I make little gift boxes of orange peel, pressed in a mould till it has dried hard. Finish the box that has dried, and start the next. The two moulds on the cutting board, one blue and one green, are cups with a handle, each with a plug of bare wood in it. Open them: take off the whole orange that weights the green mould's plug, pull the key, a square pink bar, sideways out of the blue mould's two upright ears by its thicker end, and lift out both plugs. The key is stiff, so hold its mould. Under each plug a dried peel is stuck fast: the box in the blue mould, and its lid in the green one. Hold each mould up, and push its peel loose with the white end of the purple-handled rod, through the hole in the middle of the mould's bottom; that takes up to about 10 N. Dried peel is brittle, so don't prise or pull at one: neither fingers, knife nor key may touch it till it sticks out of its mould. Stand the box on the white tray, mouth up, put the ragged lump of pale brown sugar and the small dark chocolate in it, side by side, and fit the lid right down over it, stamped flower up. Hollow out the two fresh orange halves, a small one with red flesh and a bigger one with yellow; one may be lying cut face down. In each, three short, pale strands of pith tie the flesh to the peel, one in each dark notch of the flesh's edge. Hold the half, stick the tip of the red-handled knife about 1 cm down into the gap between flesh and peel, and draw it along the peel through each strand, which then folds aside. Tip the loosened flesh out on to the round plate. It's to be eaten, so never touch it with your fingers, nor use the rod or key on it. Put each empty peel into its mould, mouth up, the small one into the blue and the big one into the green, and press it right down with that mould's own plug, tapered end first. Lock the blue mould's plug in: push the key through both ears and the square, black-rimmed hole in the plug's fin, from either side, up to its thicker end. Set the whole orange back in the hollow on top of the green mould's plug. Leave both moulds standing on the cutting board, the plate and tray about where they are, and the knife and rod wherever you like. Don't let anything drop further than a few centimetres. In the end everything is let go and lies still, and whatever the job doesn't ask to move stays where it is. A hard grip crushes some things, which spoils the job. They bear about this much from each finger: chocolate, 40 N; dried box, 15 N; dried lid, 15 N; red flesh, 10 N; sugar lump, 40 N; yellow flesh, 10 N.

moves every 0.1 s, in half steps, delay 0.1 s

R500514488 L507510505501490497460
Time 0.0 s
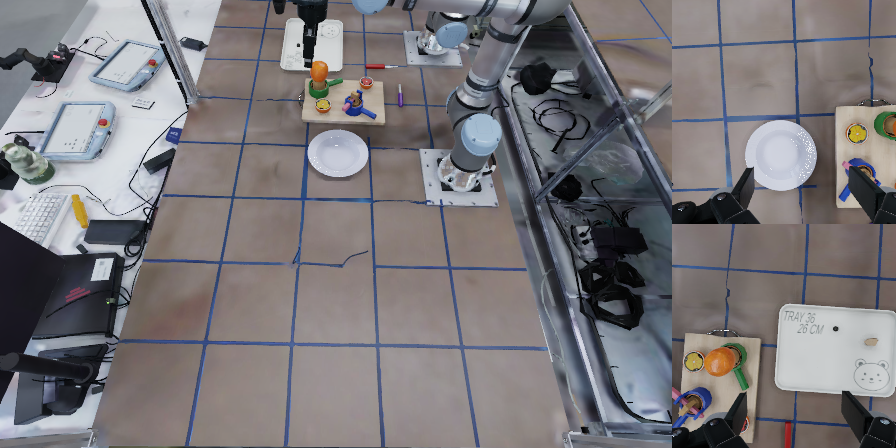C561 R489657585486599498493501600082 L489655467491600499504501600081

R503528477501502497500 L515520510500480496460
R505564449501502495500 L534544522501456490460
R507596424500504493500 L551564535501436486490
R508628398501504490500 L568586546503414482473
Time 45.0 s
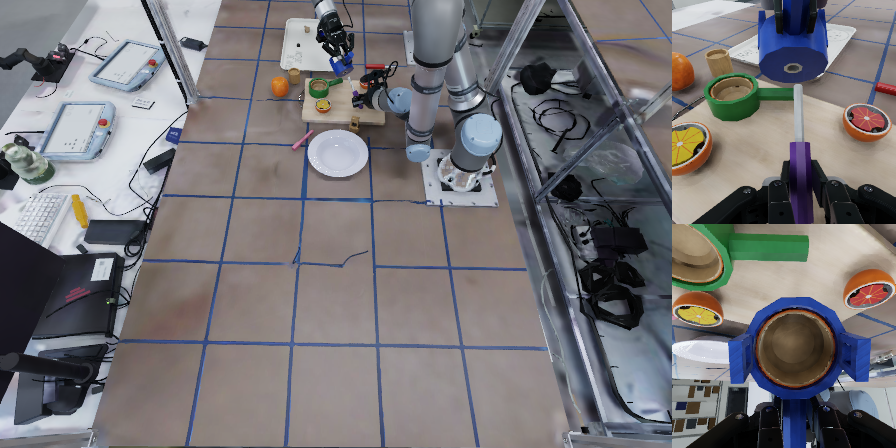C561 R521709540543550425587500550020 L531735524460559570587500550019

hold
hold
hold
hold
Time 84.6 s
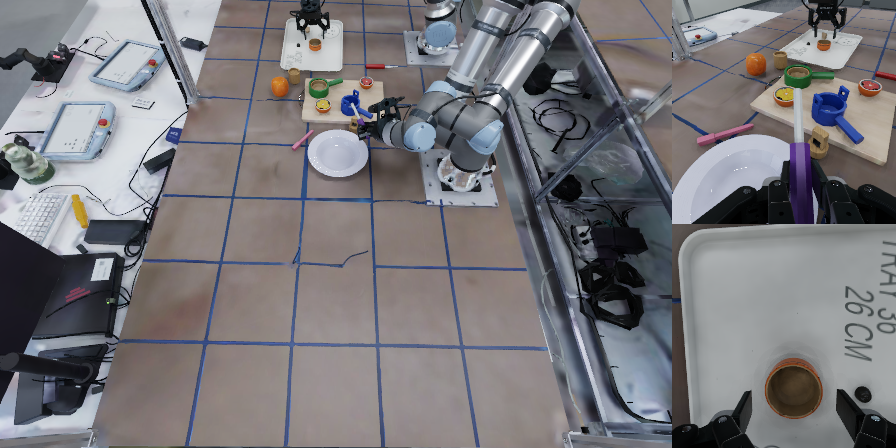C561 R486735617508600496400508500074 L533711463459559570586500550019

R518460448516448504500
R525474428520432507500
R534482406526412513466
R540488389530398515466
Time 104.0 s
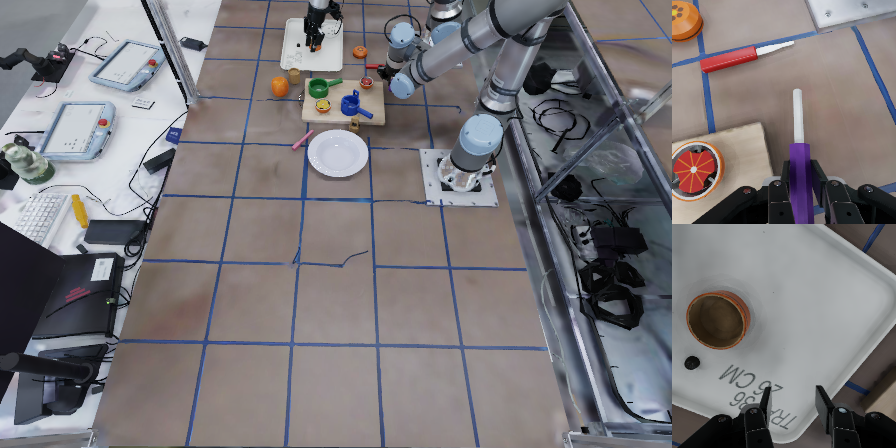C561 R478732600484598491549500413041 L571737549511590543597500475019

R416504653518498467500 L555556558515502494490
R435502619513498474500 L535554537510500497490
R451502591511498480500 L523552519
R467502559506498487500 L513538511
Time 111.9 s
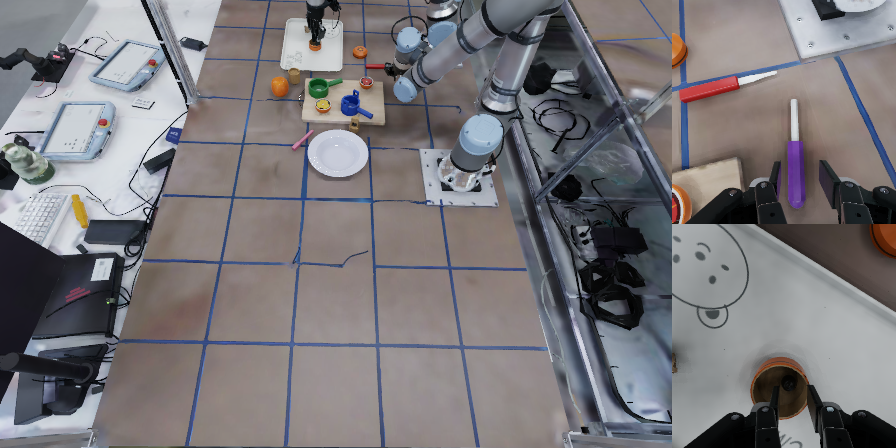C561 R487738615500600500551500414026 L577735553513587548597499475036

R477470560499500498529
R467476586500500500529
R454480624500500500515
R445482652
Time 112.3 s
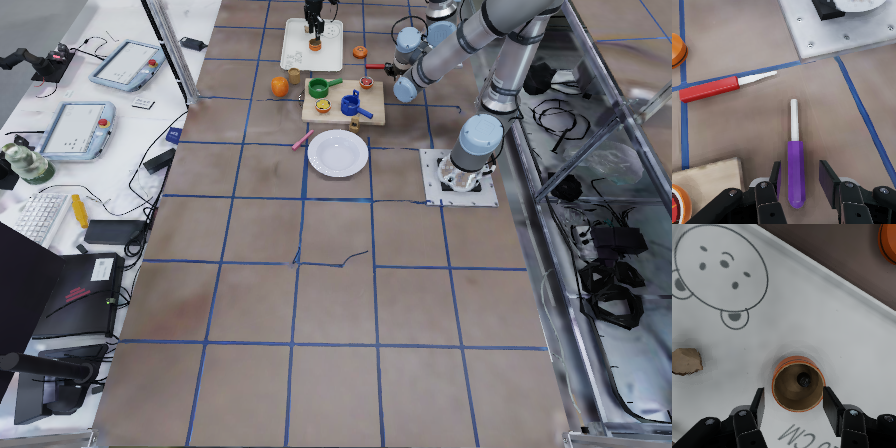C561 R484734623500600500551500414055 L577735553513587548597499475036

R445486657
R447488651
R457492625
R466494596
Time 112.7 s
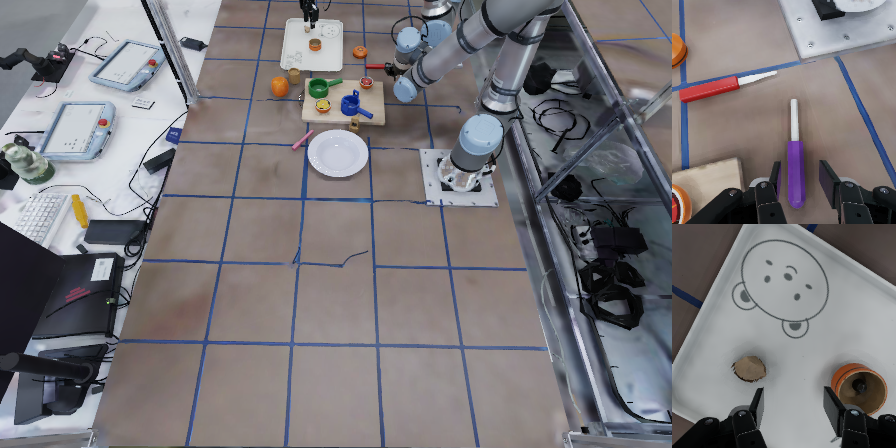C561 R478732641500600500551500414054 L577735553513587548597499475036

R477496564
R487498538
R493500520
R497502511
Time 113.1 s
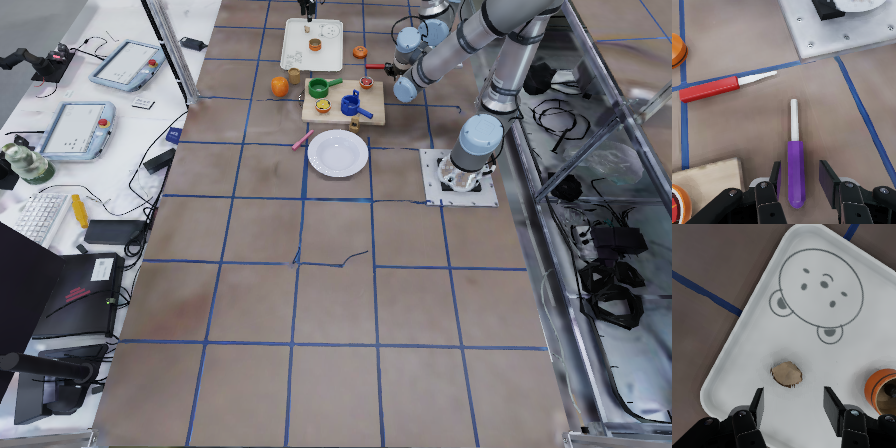C561 R475732648500600500551500414054 L577735553513587548597499475036

R499502505
R499502503
hold
hold
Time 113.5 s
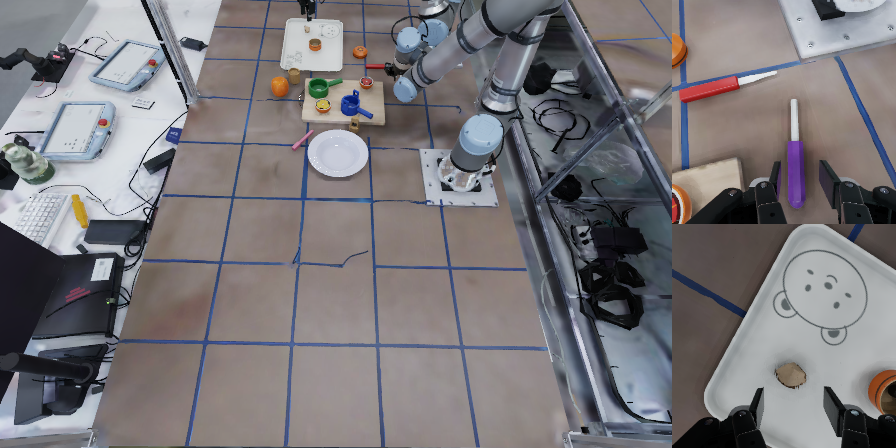C561 R475732649500600500551500414054 L577735553513587548597499475036

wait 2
R499518498
R499534498
R499558498
R501580497
R501578497
R501572497
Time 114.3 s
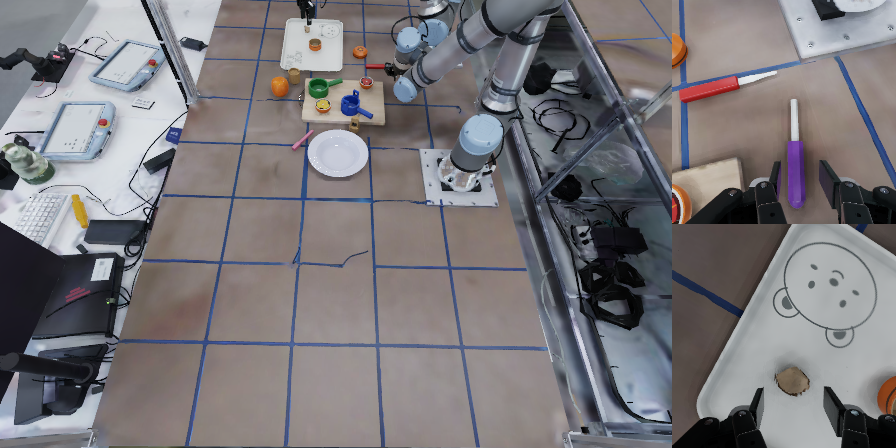C561 R475739649500600500551500414054 L577735553513587548597499475036

R501552497
R502534499
R502518499500502500460
R502510499500502500460
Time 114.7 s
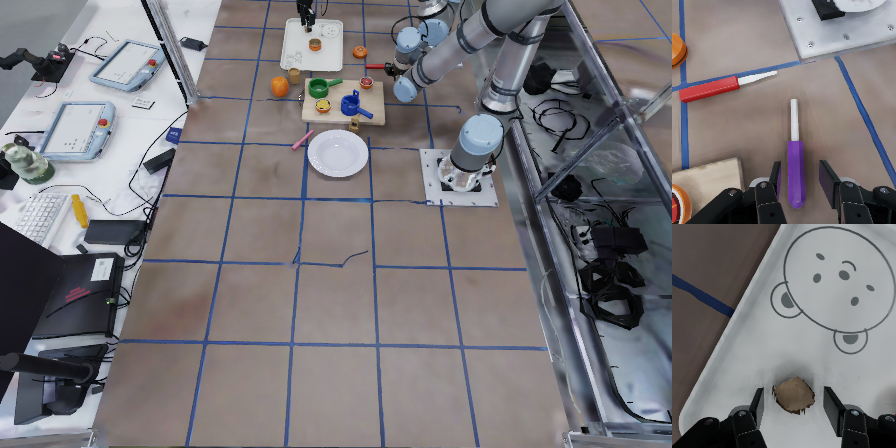C561 R475745649500600500551500414054 L577735553513587548597499475036

R502504499500502500460
R502500499
R502500499500500500460
R502500499500500500474
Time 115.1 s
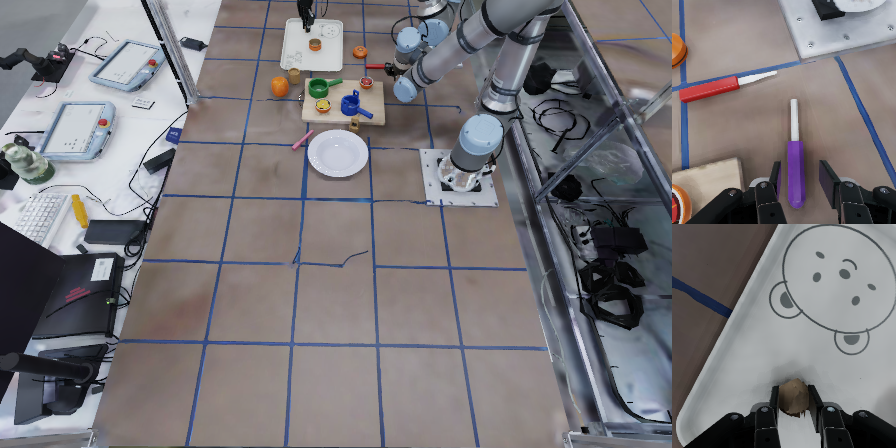C561 R475745649500600500550500413025 L577735553513587548597499475036

R502500499500500500476
R502498499500500500476
R502480499500500500476
R502462499
R502442492
R503428485501502502490
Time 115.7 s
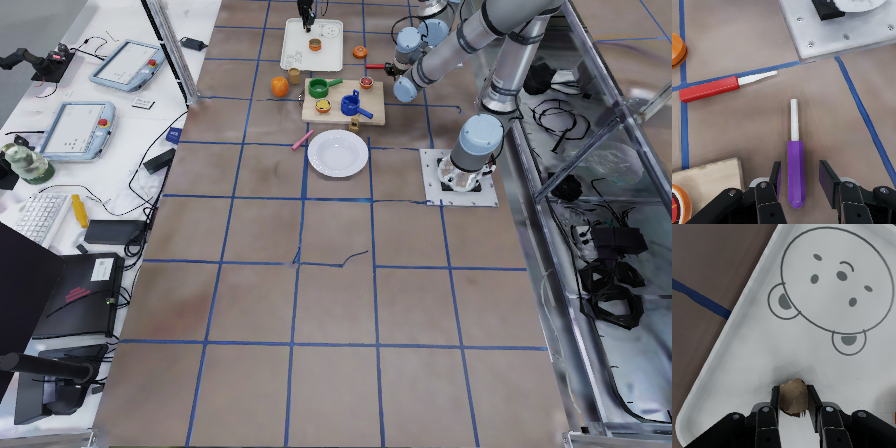C561 R475743649501600500550499413025 L577735553513587548597499475036

R511438463501506502490
R519452445501510502490
R533468409501516502490
R545480379500522500490
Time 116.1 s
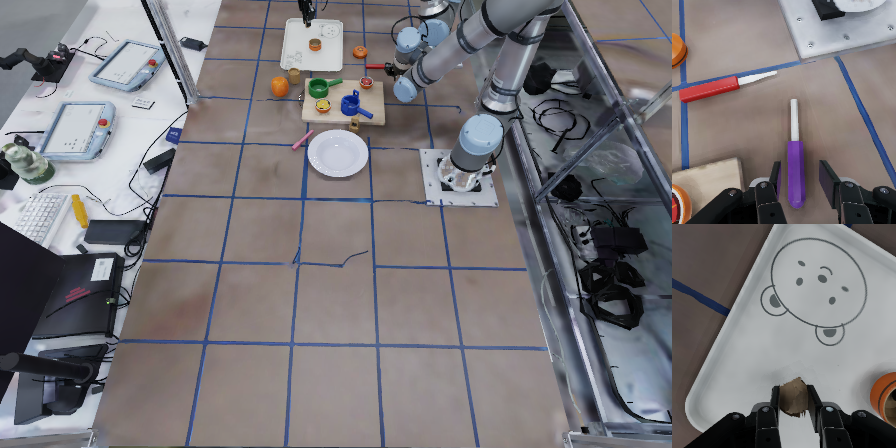C561 R477736644500600500547500412025 L577735553513587548597499475036

R551488364500524500490
R550490360500526500490
R545492382500522500490
R534494404500518500490
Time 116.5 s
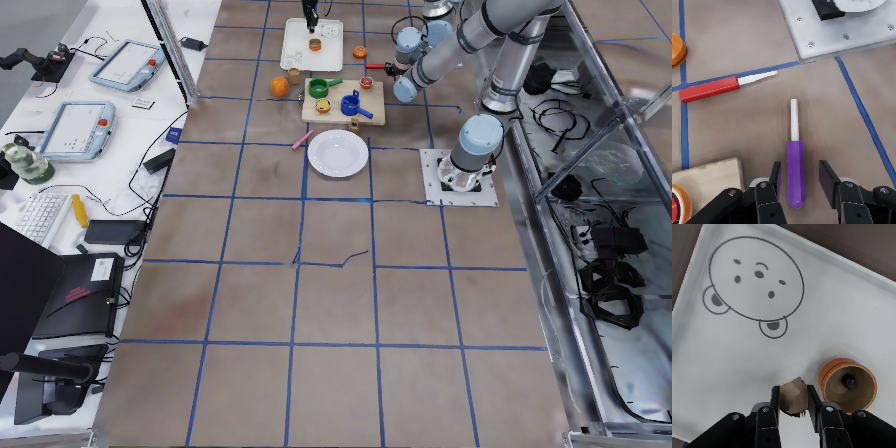C561 R482735628500600500538500408025 L577735553513587548597499475036

R523496436501512502490
R515496461501506502490
R509496479
R506496490
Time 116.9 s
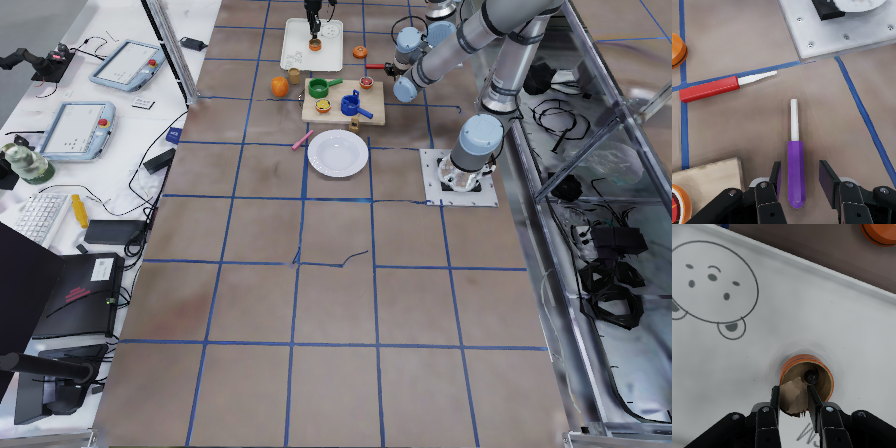C561 R485735621500600500534500406025 L577735553513587548597499475036

R501498495
R501498497
hold
hold
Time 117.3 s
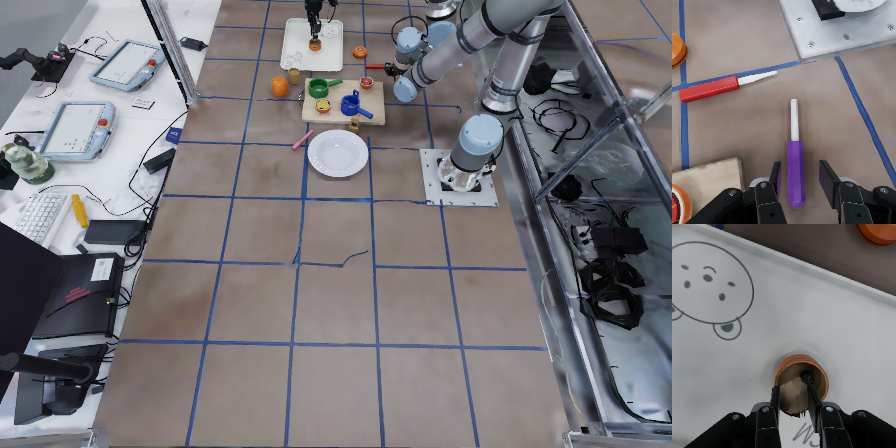C561 R485735620500600500534500406025 L577735553513587548597499475036

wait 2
R500510500
R500522500
R500530500
R500538500
R500530500
R502522499
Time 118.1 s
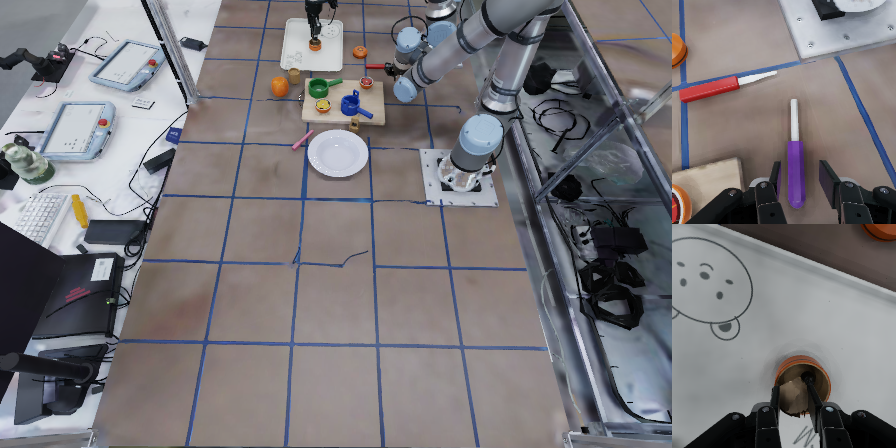C561 R485738620499600500534501406025 L577735553513587548597499475036

R503514501499500498514
R503510501499502498512
R503508501499502498512
R500506500499502498512
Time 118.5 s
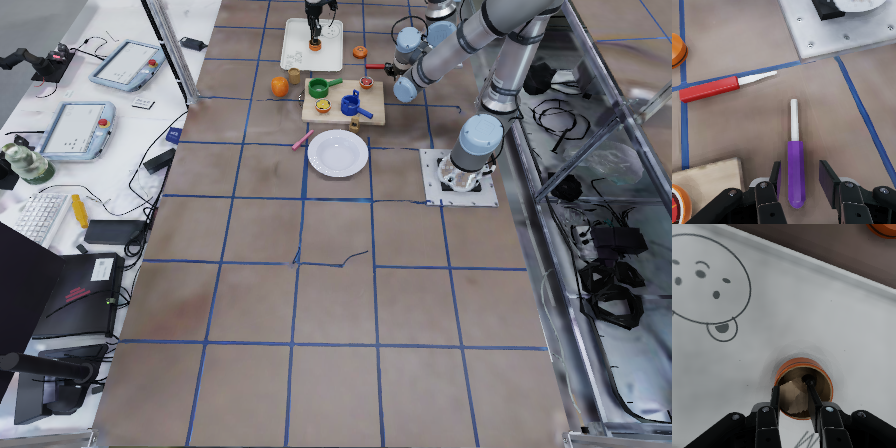C561 R485739620500600500534500406029 L577735553513587548597499475036

R500504500499500498507
R500504500
hold
hold
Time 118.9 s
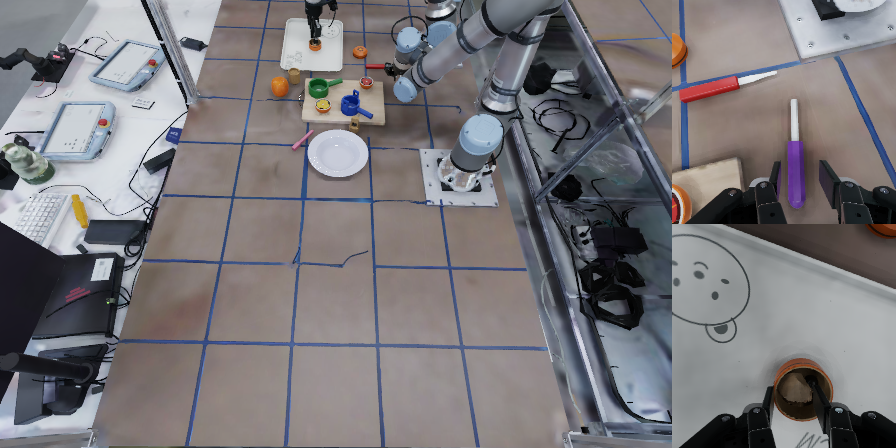C561 R485739620500600500534500406037 L577735553513587548597499475036

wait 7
R502484499
R503468501
R517460497501502502540
R530456496501502502540
R561468490501504502540
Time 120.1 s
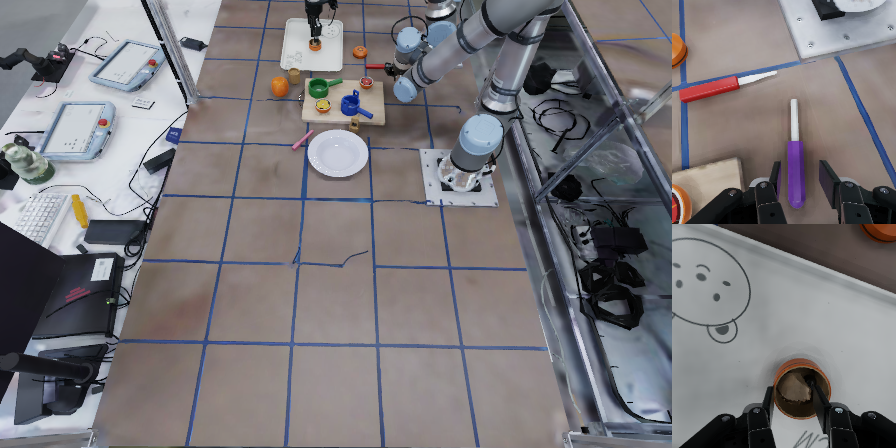C561 R486737620500600500534500406037 L577735553513587548597499475036

R591482486500504500540
R638494478500506500532
R673500471500508500517
R700506467501510502505
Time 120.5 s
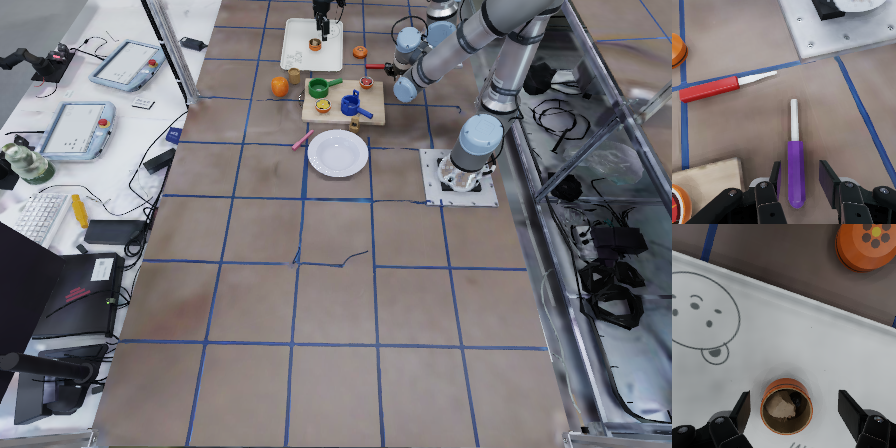C561 R499735618500600500532500405077 L577735553513587548597499475036

R716508462501510502505
R702508466501510502500
R685508469500508500500
R647508475500506500500
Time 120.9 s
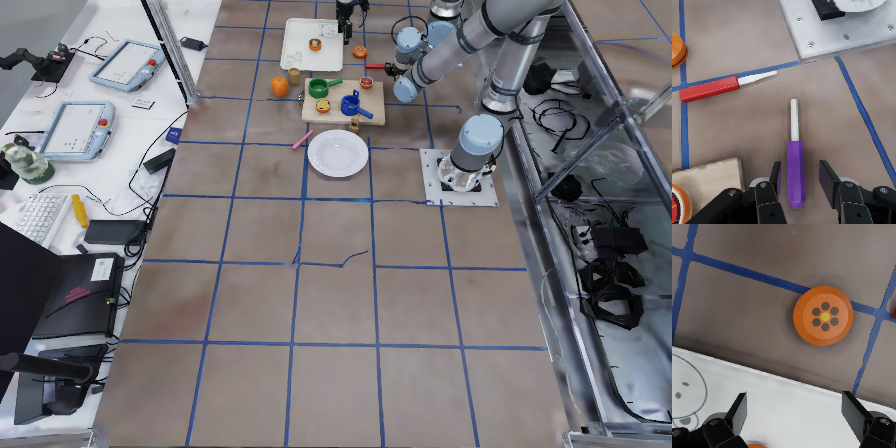C561 R523735614500600500528500404082 L577735553513587548597499475036

R613506480
R574506487
R544504493
R523502496
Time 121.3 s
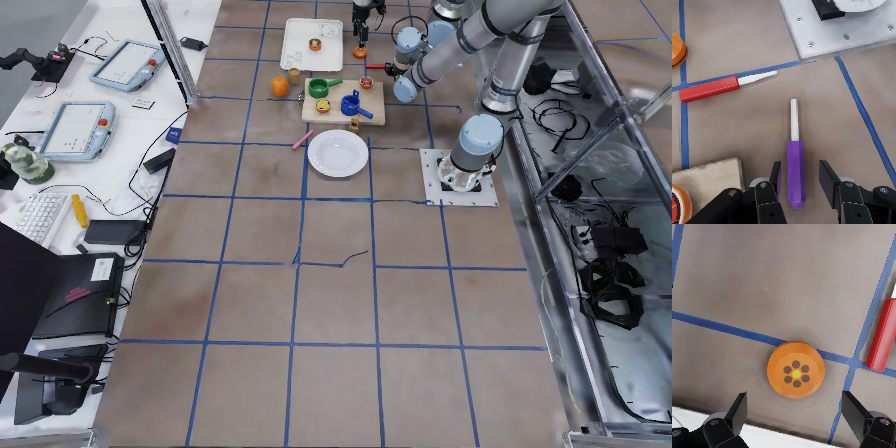C561 R536736612500600500526500404082 L577735553513587548597499475036

R512500497
R506500499
hold
hold
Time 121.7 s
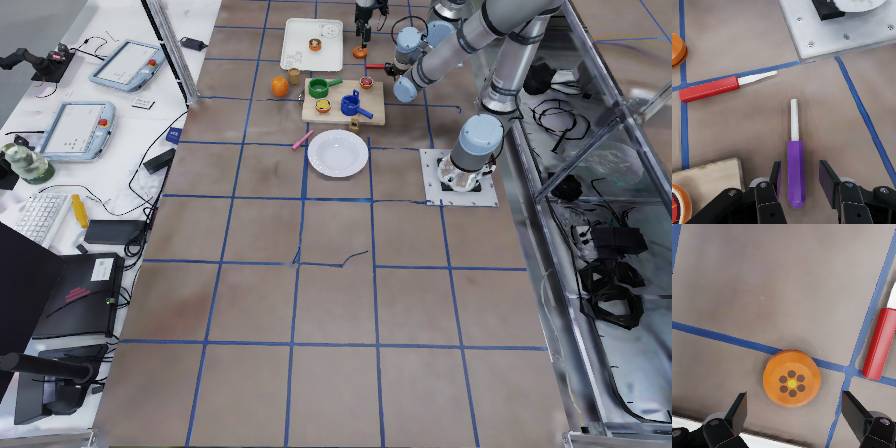C561 R538736611500600500526500404082 L577735553513587548597499475036

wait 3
R500518500
R500536500
R500560500
R500578500
R500576500
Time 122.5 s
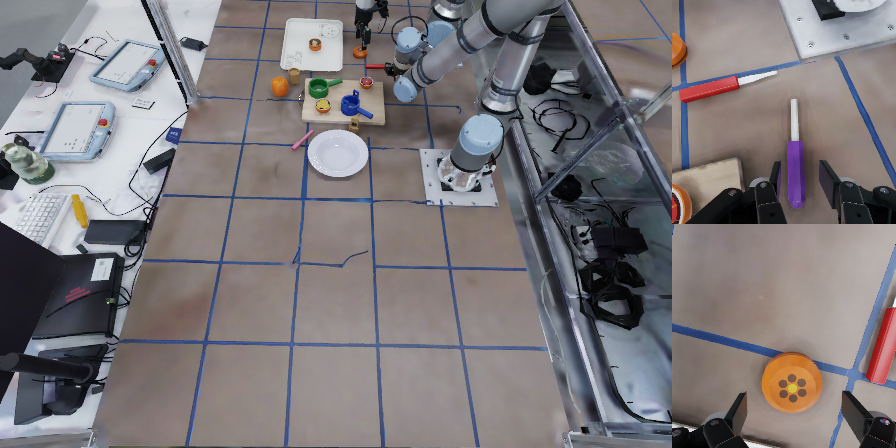C561 R538741611500600500526500403082 L577735553513587548597499475036

R500572500
R502550499
R502534499
R502518499
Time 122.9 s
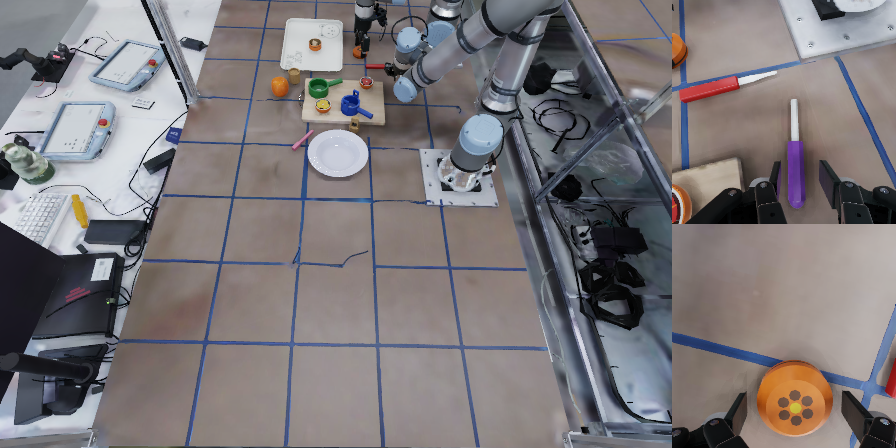C561 R538749611500600500526500403082 L577735553513587548597499475036

R502510499
R500506500500500500485
R500504500500500500485
R500502500500500500485
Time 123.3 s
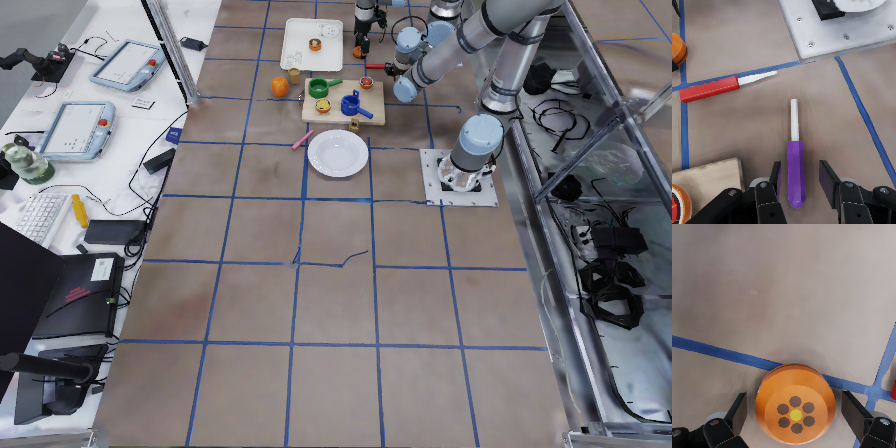C561 R538750611500600500526500403082 L577735553513587548597499475036

hold
hold
hold
hold
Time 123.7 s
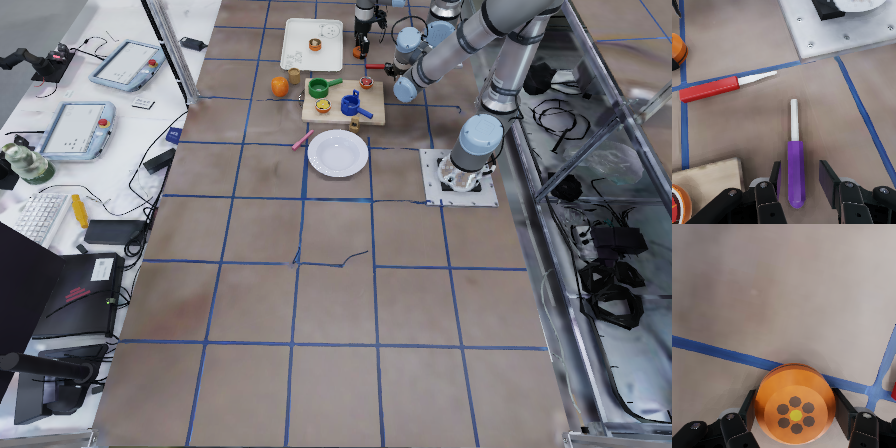C561 R538750611500600500526500403067 L577735553513587548597499475036

R502488499
R502476499
R500456500
R497438499
R497438499
R497442499
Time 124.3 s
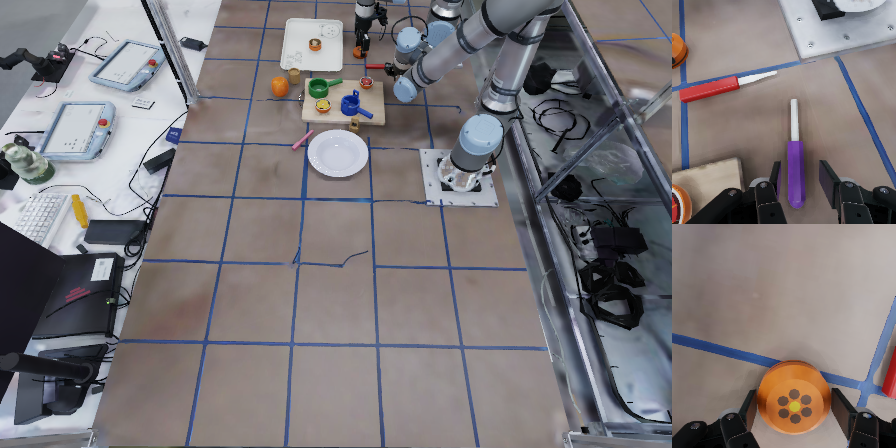C561 R538744611500600500526500403067 L577735553513587548597499475036

R499458498
R500472500
R500484500
R498492501
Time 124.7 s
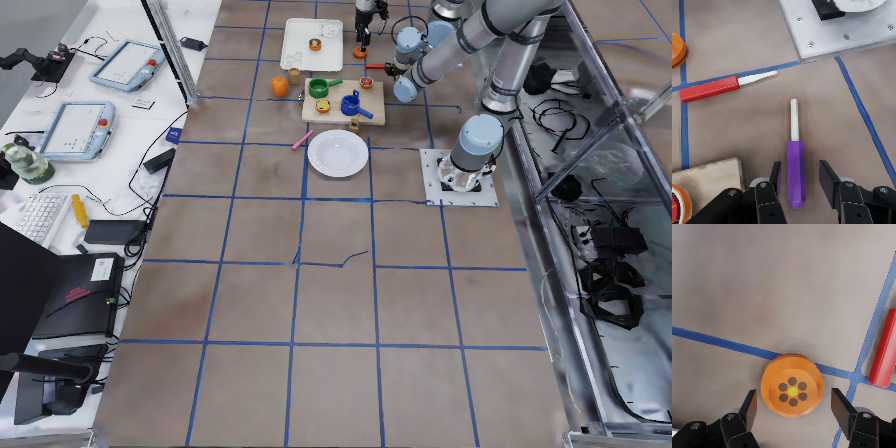C561 R538740611500600500526500403067 L577735553513587548597499475036

R498496501
hold
hold
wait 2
R497490499500500500515
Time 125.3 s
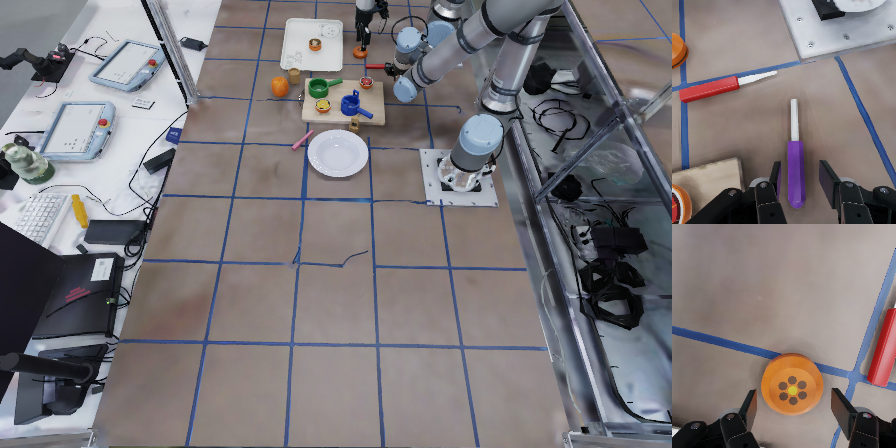C561 R538740611500600500526500403067 L577735553513587548597499475036

R498482501500500500515
R500478500500500500515
R500476500500500500515
R500482500
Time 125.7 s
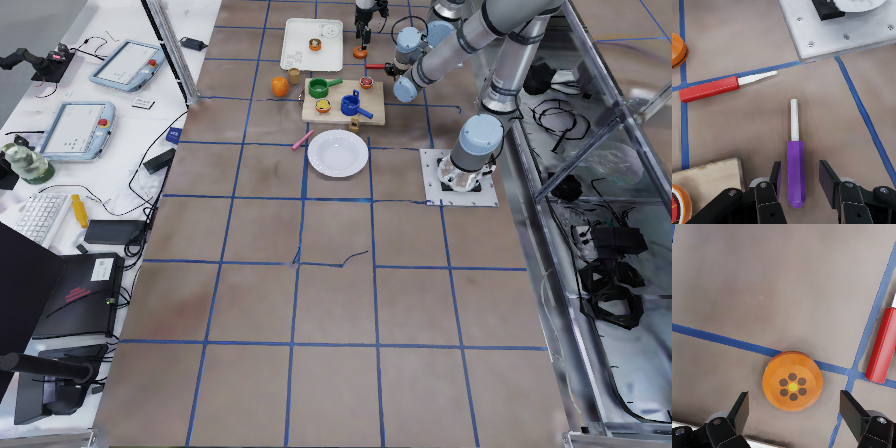C561 R538737611500600500526500403082 L577735553513587548597499475036

R500488500
R500494500
hold
hold
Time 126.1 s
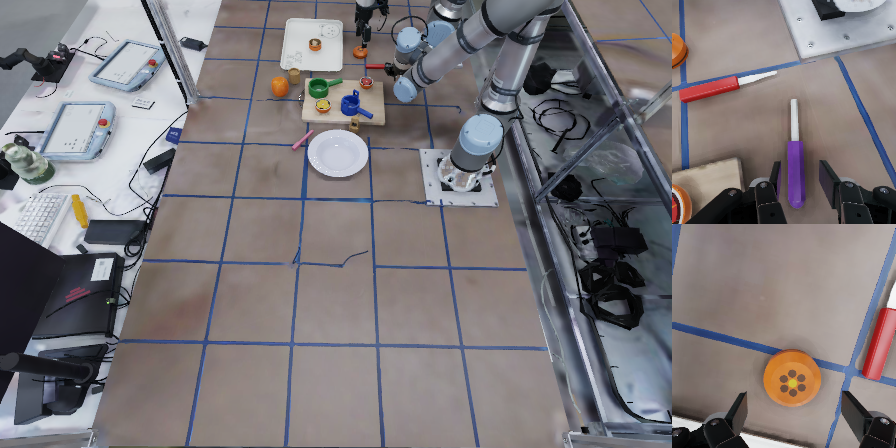C561 R538736611500600500526500403082 L577735553513587548597499475036

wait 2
R502520499
R502538499
R502562499
R503580498
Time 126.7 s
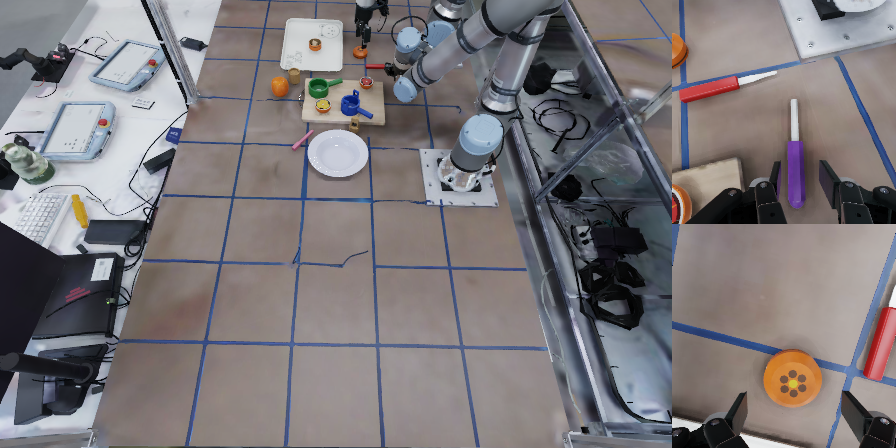C561 R537738611500600500526500403082 L577735553513587548597499475036

R503578498
R503572498
R503552498
R502534499
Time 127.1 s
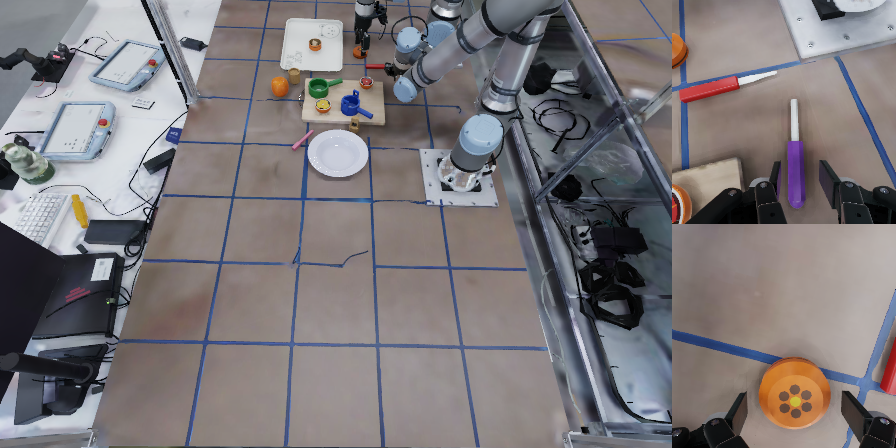C561 R538747611500600500526500403082 L577735553513587548597499475036

R502520499
R502510499
R502506499500500500484
R502504499500500500484
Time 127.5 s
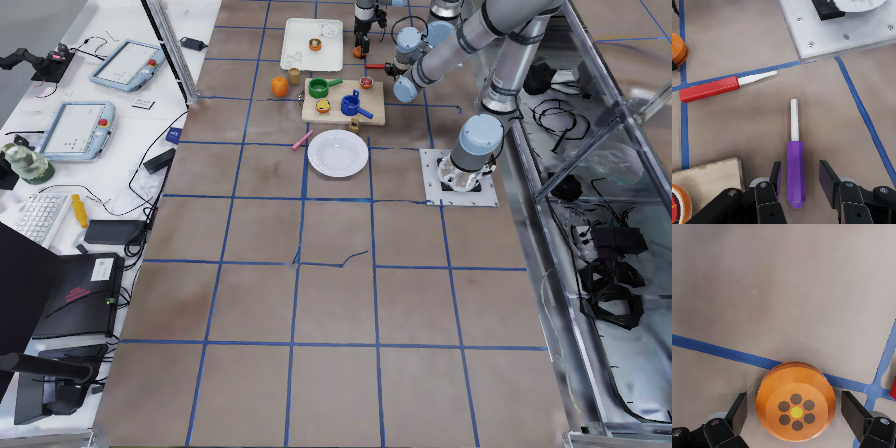C561 R537749611500600500526500403082 L577735553513587548597499475036

R502504499500500500484
R502502499
hold
R503502498
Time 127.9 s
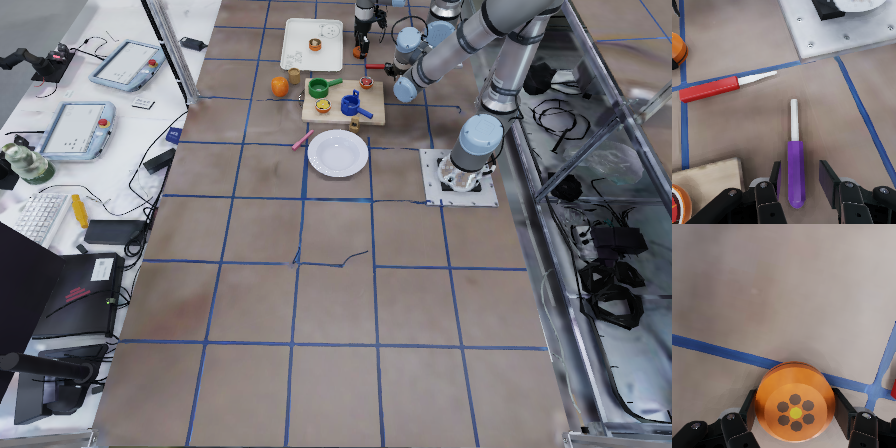C561 R537749611499600500526500403066 L577735553513587548597499475036

R503502498
R503502498
R503502498
R503502498
R503490498
R503478498
R502456499
R500438500
R500440500
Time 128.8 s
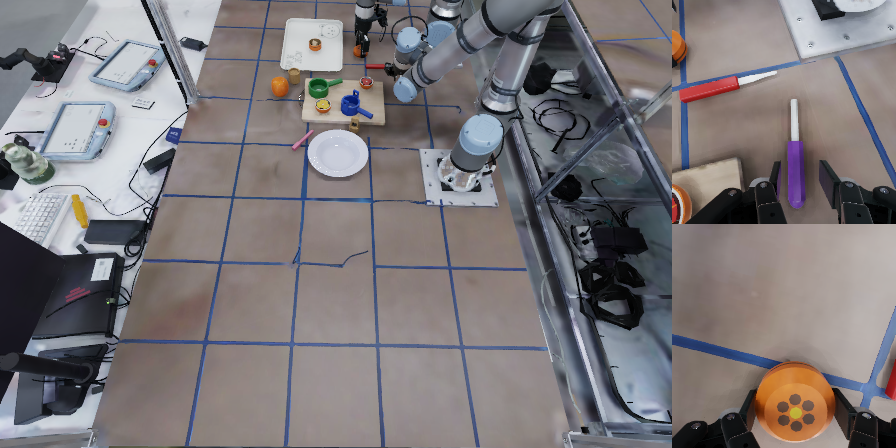C561 R538746611500600500526500403066 L577735553513587548597499475036

R500444500
R500462500
R500476500
R500486500
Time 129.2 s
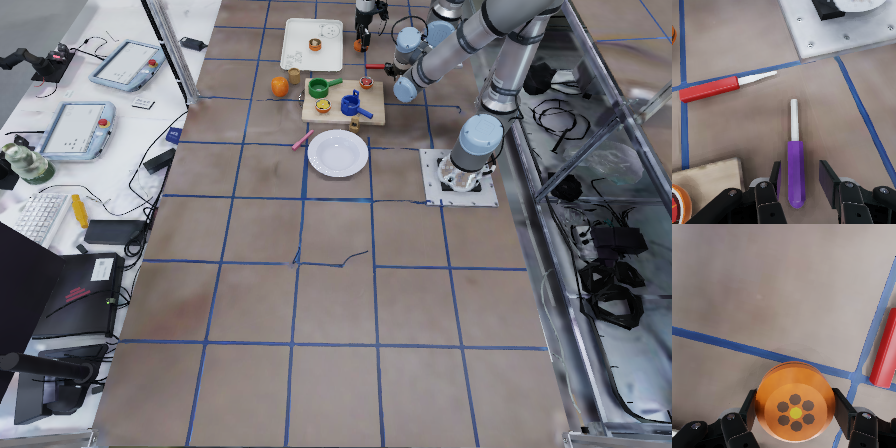C561 R538740611500600500526500403066 L577735553513587548597499475036

R500494500
hold
hold
hold
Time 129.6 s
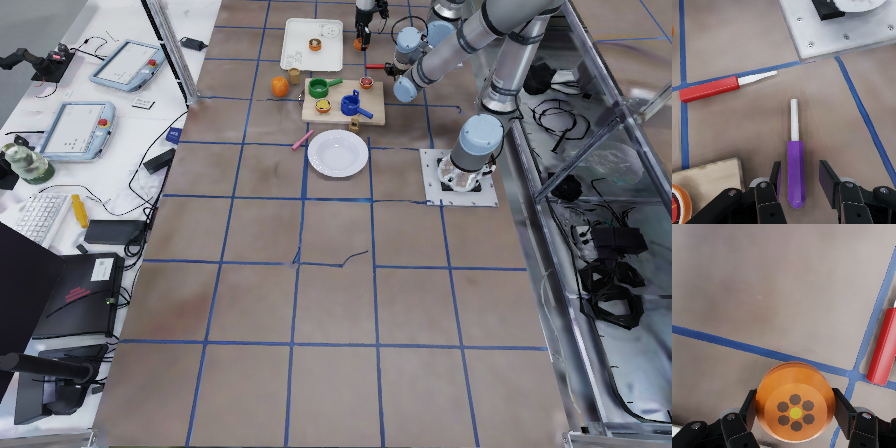C561 R538739611500600500526500403066 L577735553513587548597499475036

hold
R483498503
R465496504
R423494510
R385492513
R344488519
R314486522
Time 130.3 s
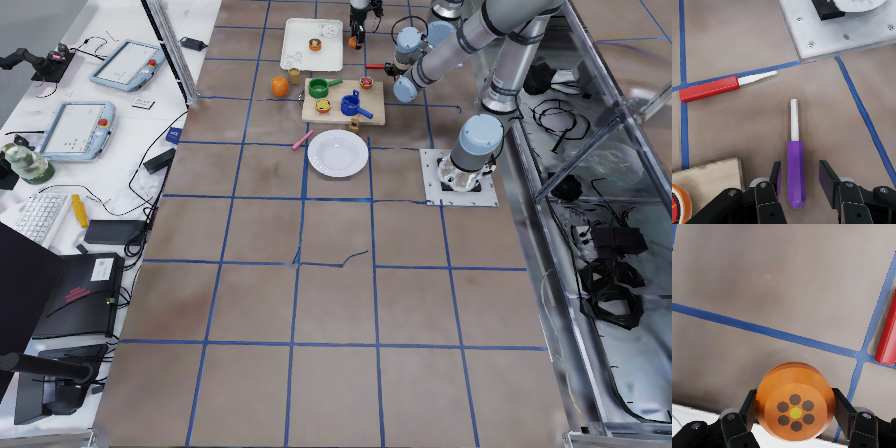C561 R528738613499600500526500403066 L577735553513587548597499475036

R301486523
R295486525
R314488522
R334490520
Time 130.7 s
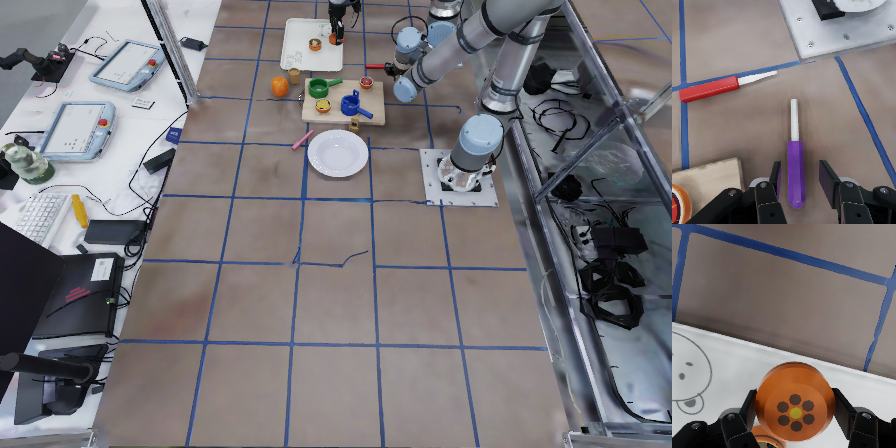C561 R503736616499600500526500403066 L577735553513587548597499475036

R370494515
R400496512
R437500507
R463500503
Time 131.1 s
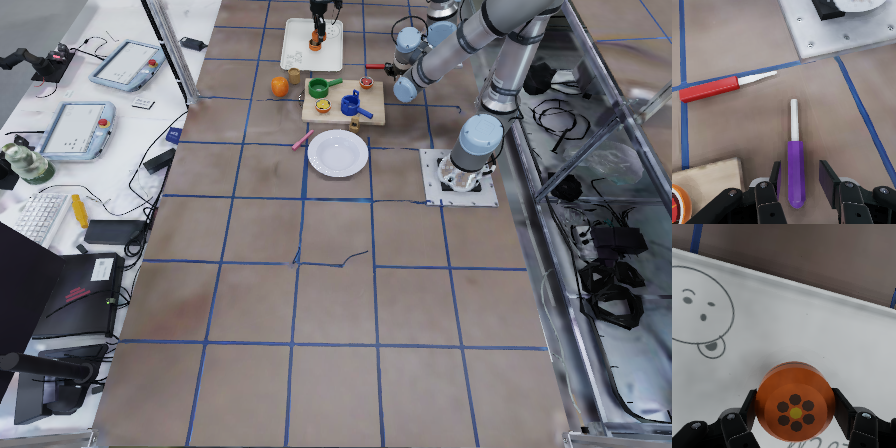C561 R488735618499600500526500403066 L577735553513587548597499475036

R480502502
R491502501
R497502499
hold
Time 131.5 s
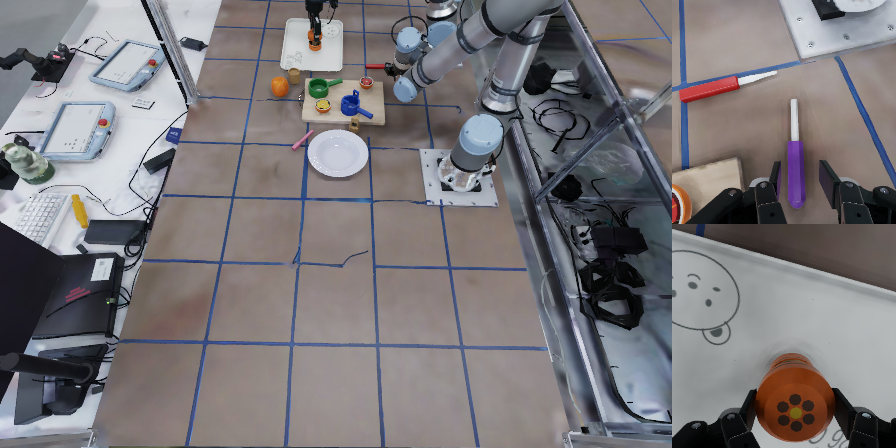C561 R486735618499600500526500403066 L577735553513587548597499475036

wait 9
R500510500
R500520500
R498528501
R500536500
R500528500
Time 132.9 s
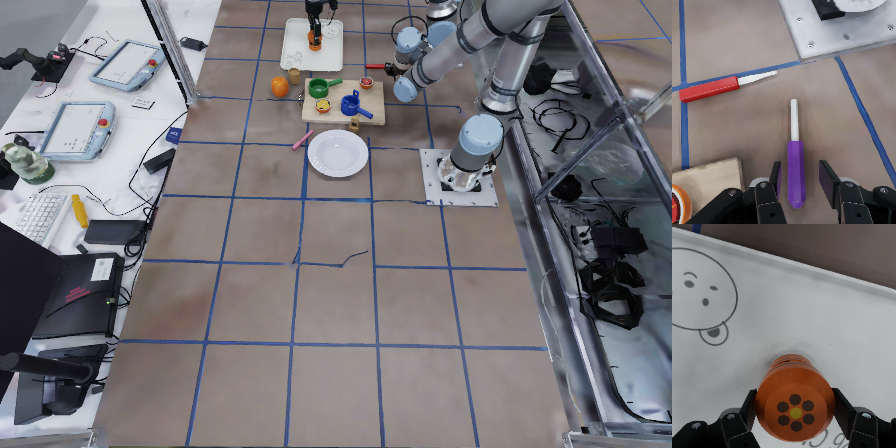C561 R486737618500600500526500403066 L577735553513587548597499475036

R500520500
R500512500
R500506500
hold
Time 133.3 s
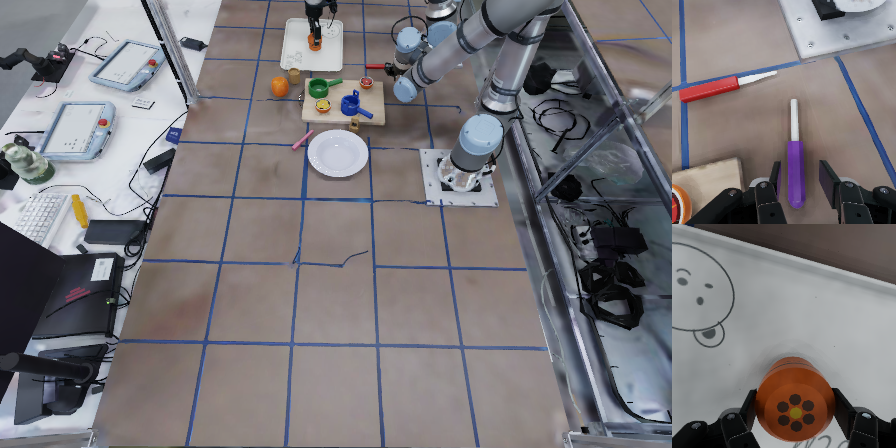C561 R486740618500600500526500403066 L577735553513587548597499475036

hold
R502502499
R502504499
R502506499
R500506500
R500506500
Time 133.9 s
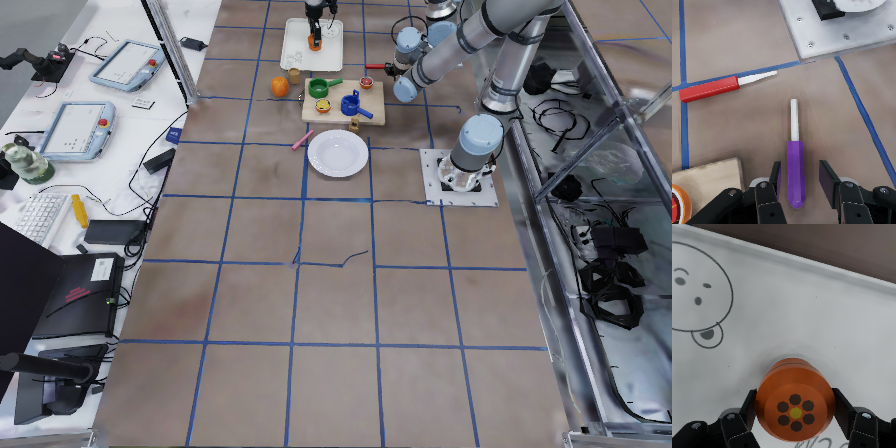C561 R486740618500600500526500403066 L577735553513587548597499475036

R500506500
R500506500
R500506500
R500506500
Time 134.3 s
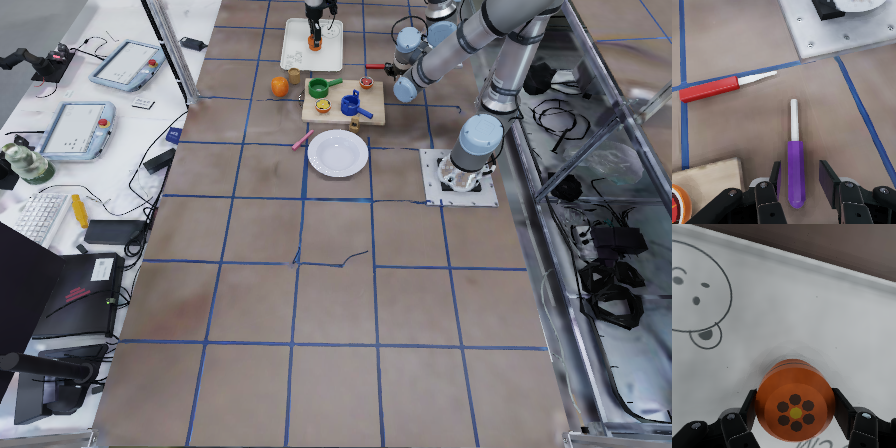C561 R486741618500600500526500403066 L577735553513587548597499475036

R500508500
R500506500
R500506500
R500506500
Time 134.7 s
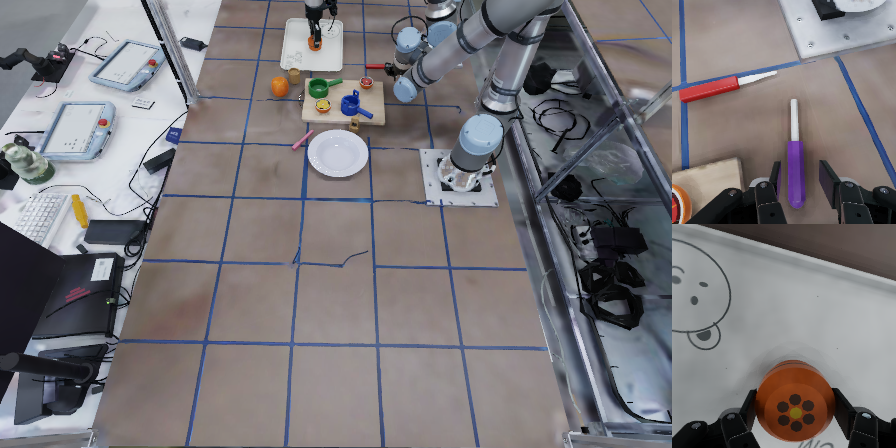C561 R486742618500600500526500403066 L577735553513587548597499475036

R500508500
R500508500
R500506500
hold
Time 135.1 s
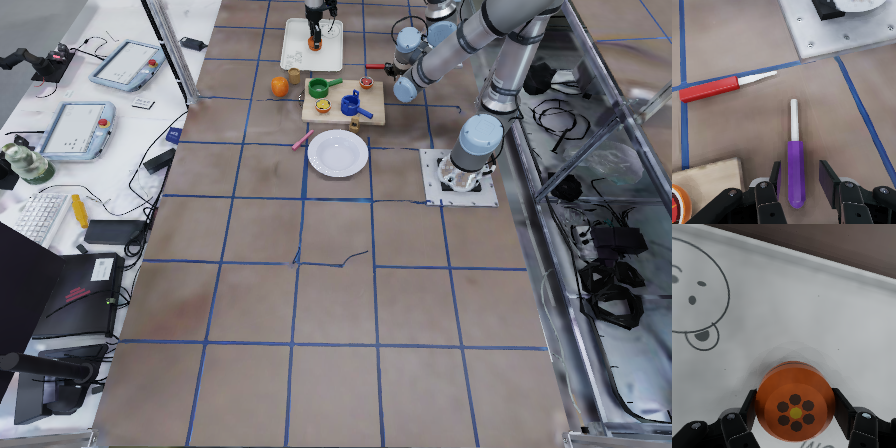C561 R486743618500600500526500403066 L577735553513587548597499475036

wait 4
R500502500
R500506500
R500506500
R500504500
R500502500501500502514
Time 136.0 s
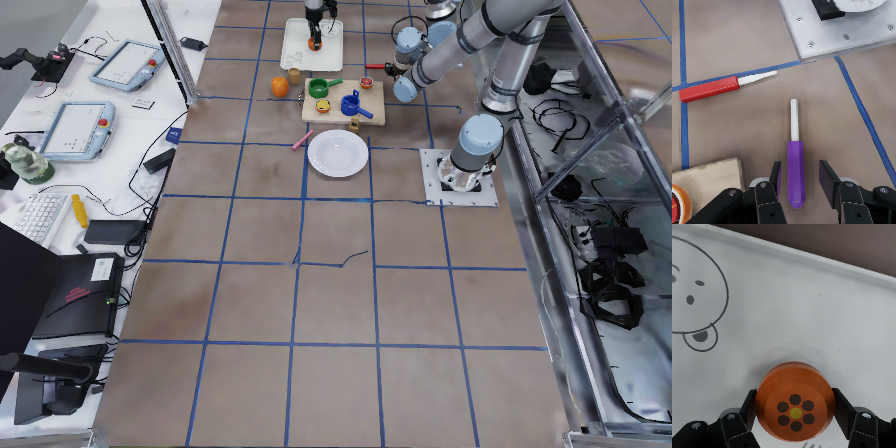C561 R486744618500600500526500403066 L577735553513587548597499475036

R500500500501500502514
R500500500500500500514
R500500500500500500514
hold
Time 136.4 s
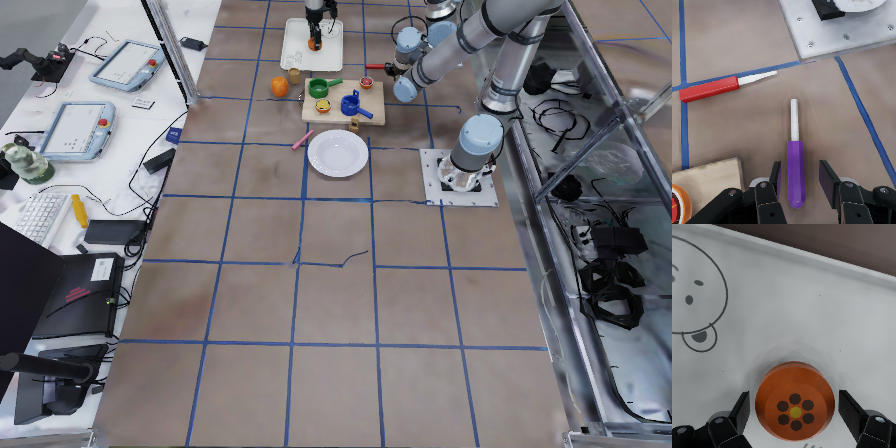C561 R486744618499600500526500403080 L577735553513587548597499475036

hold
hold
R500482500 L486496492503500501540
R500464500 L473490486504498500540
